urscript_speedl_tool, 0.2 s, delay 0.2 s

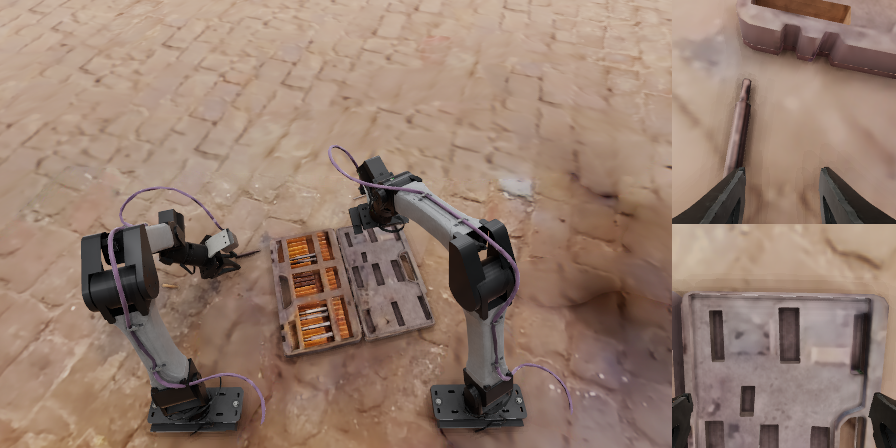R 100 815 551, -7 95 31, 97 -1 25, 90. L -286 896 478, 66 71 22, 38 -7 -92, 38. Camera 933, 0 83 56, 100 0 0

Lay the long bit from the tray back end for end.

speedl(in_tool([0.000, 0.000, 0.000, 0.00, 0.00, 0.00]), a=5) # right
rq_move(0) # right
speedl(in_tool([0.028, -0.007, 0.008, 0.97, -0.67, -1.64]), a=5) # left
rq_move(147) # left
